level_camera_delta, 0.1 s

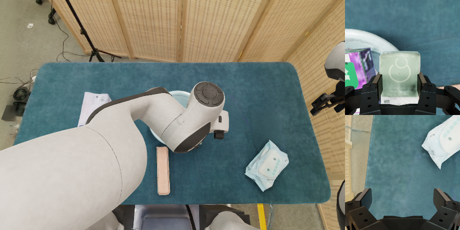R 542 609 255, 2 98 -21, -99 0 -14, 82. L 79 691 190, -1 100 -1, -9 -1 -100, 42. Camera 839, 0 93 37, 100 0 0

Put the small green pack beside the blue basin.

R500500500500500500500 L523498466501501499468
